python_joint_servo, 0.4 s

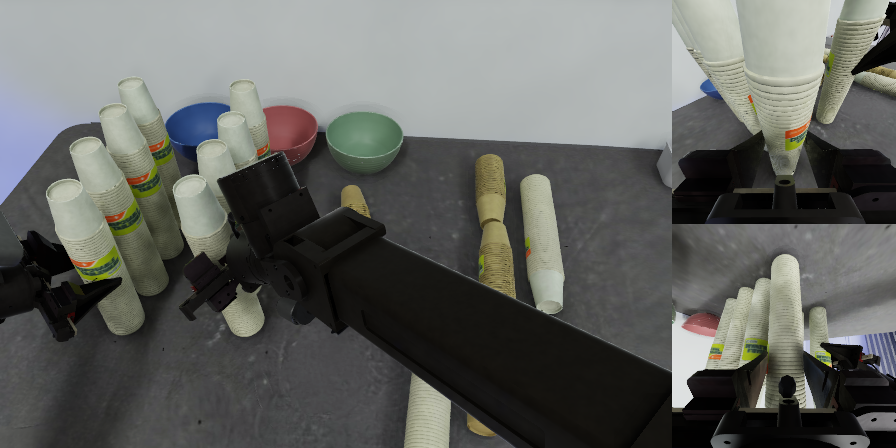R joints 45 120 101 -20 -5 169, 412 123 176, 46 61 -64, -82 56 -6, 46. L joints 16 90 47 4 48 38, 406 284 132, 69 -57 -44, -67 -74 -9, 49. Camera 72 -47 607, 68 7 -73, 10 -100 0
right.servo_j([0.781, 2.103, 1.767, -0.351, -0.091, 2.948])
right.gripper.move(0.046)
left.servo_j([0.286, 1.570, 0.826, 0.071, 0.833, 0.662])
left.gripper.move(0.049)

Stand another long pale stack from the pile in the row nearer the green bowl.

right.servo_j([0.779, 2.114, 1.717, -0.247, -0.123, 3.010])
right.gripper.move(0.034)
left.servo_j([0.295, 1.608, 0.787, 0.216, 0.835, 0.511])
left.gripper.move(0.038)
